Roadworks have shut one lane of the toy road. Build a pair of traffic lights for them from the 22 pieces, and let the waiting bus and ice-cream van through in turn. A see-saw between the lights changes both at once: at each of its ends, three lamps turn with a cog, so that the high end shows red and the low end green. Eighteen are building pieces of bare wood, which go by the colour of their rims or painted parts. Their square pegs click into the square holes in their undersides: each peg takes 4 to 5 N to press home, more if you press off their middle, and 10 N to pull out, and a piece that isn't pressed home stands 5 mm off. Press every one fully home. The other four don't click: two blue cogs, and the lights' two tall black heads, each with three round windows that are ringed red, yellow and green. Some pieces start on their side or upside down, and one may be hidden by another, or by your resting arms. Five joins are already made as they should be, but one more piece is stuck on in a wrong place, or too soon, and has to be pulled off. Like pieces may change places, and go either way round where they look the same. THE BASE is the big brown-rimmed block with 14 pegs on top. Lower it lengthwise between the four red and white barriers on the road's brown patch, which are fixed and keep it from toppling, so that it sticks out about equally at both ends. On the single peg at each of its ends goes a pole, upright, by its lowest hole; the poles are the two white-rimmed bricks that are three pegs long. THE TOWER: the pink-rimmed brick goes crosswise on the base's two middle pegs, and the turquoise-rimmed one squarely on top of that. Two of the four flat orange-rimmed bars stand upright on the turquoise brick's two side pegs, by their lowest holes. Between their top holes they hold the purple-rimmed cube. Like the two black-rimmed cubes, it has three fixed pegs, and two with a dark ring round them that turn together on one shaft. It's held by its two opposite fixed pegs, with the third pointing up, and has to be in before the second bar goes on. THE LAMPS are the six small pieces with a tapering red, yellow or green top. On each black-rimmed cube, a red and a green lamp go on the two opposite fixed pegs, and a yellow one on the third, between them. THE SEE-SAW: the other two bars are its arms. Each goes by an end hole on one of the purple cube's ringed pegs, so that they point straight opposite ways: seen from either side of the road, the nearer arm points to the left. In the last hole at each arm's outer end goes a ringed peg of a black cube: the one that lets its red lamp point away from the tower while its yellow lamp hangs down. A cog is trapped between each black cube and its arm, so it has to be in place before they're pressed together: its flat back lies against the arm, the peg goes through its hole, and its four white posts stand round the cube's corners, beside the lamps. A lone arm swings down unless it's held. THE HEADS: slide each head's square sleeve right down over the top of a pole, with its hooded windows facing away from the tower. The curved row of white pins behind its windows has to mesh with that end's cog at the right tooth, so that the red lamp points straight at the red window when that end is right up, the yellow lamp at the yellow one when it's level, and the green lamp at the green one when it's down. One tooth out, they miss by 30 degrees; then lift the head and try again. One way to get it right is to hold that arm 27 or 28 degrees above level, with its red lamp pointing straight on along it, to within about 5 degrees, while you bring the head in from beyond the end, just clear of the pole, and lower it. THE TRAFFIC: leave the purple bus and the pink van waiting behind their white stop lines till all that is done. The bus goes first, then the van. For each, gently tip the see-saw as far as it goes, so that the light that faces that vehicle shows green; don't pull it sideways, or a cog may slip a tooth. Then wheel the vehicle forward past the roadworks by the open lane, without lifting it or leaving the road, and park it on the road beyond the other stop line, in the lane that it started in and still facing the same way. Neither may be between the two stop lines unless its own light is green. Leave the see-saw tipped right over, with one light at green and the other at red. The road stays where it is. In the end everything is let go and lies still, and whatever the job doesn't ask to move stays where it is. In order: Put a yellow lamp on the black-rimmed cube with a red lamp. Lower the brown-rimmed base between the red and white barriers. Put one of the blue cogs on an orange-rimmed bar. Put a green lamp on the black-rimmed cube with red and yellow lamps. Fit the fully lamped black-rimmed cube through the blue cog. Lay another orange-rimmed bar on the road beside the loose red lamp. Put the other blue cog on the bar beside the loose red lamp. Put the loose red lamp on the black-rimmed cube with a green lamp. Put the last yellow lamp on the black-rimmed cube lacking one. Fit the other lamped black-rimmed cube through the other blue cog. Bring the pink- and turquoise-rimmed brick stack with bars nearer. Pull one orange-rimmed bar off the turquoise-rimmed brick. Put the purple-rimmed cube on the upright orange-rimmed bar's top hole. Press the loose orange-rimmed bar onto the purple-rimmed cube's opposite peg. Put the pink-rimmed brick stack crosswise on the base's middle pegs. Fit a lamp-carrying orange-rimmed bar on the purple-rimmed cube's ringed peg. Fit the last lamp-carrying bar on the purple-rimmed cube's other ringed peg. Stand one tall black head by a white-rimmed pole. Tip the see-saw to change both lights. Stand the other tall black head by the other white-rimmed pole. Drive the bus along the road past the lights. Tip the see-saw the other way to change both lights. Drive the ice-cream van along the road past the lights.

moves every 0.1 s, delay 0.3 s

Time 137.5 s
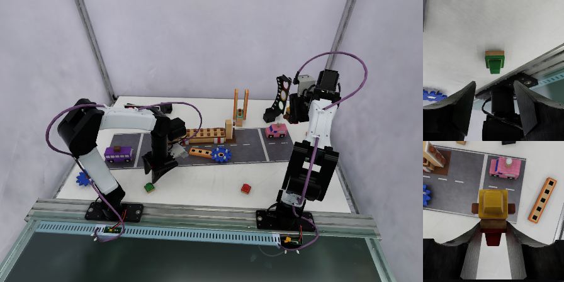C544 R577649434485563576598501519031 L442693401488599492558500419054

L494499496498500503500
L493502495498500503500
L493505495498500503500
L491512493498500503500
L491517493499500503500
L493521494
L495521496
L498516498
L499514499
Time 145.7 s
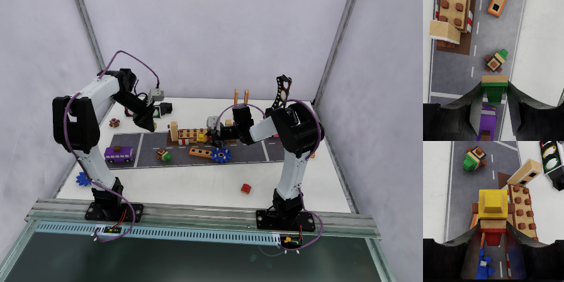C544 R491681441407530519504456590031 L444665443565575508520493402031

R498498497 L524481522535513480490
R498499497 L526481518535514481490
R498500496 L529485509534514481490
R498500497 L534488503533515482490
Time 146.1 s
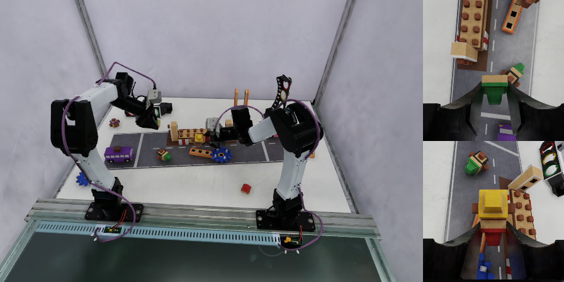C544 R489681440406528517502453588031 L448666449577561518513512402031

R498500497 L536493492528515483490
R498500497 L537494486524515485490
R498500497 L531490488520512486490
R498500497 L529490487517510487490
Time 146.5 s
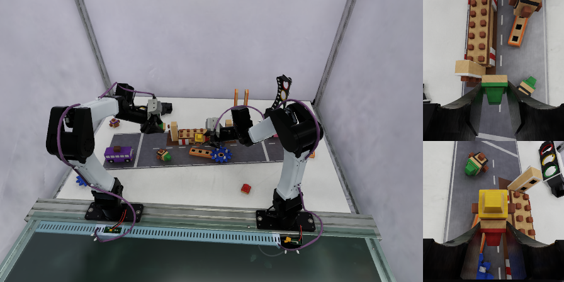C544 R489680440405528517502453588031 L454671448585548521507530405031

R499501497 L527491486514509488490
R499501497 L525492485511508489490
R499501497 L525489490510507491490
R499500498 L524486496509505492490
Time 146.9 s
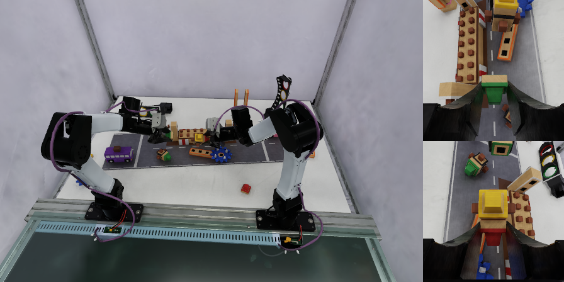C544 R489680440405528517502453588031 L461676442590540518501538408031

L521484501509504493490
L518485505508502494490
L514488507507501495490
L513490508506500496490
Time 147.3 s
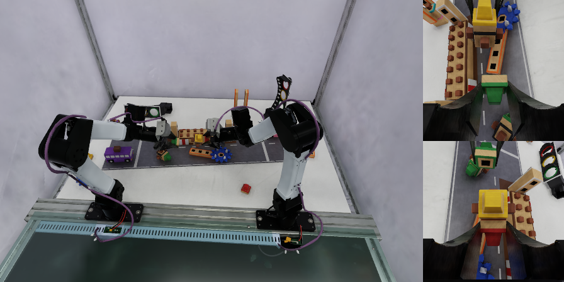C544 R489680439405527516501452588031 L468679435593535513497541409031

L512493507505500496490
L510493507505500497490
L510492506505500497490
L510492506505500497490
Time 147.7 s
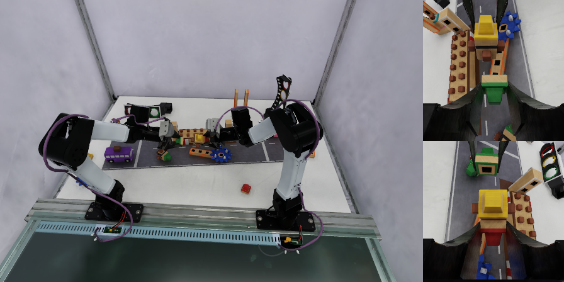C544 R489680439405527516501453588031 L472678435594533512497543410031

L509491506505501497490
L506491506505501497490
L504491506505500497490
L504489506505500497490
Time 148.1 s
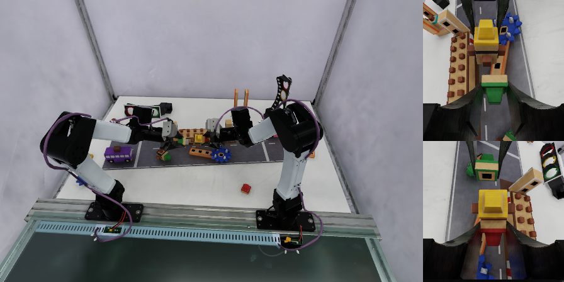C544 R489681439405527516501453588031 L474679436594533513497543410031

L504489506505501496490
L504489505505501496490
L504489505505501496490
L503489505505501497490
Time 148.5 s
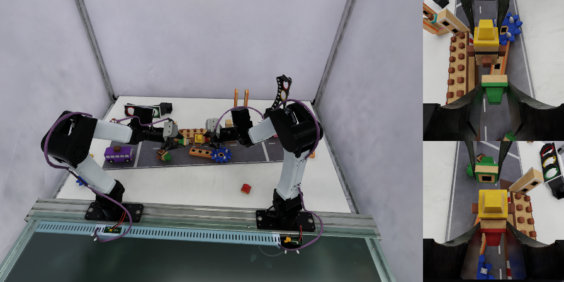C544 R489681439405527516501453588031 L474679436593533513497543410031

L503490504505501497490
L503490504505501497490
L503490504505501497490
L503490504505501497490
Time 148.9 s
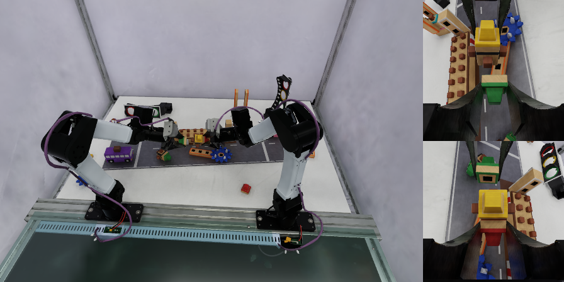C544 R489681439405527516501453588031 L475679436593533513498543410031

L503490504505501497490
L503491504505501497490
L503492503504501497490
L502494501502501498490
L501497500
L501498499
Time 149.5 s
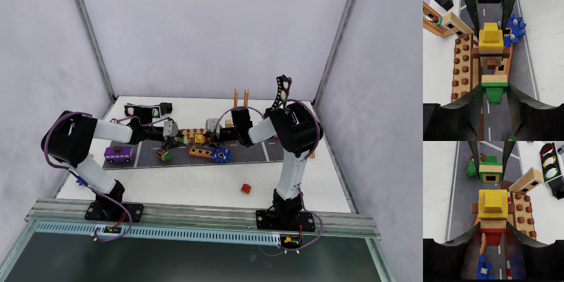C544 R489681439405527516501453588031 L475677437594531514498545411031

L501498499
L501498499
L501498499
L501498499
L501498499
L501498499
L501498499
L503499499
L505500500501500501490
L507501501501499502490
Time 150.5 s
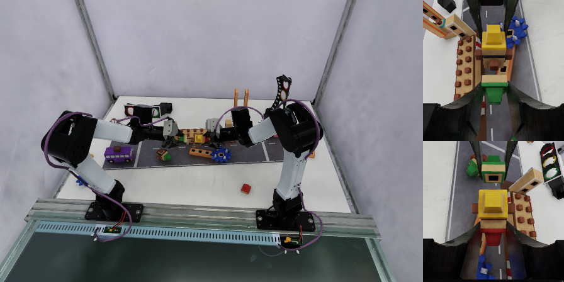C544 R489681439405527516501453588031 L475677437594530515499546411031

L508502501501498503490
L506503505501496504490
L505503508501494504490
L503502509501494504490
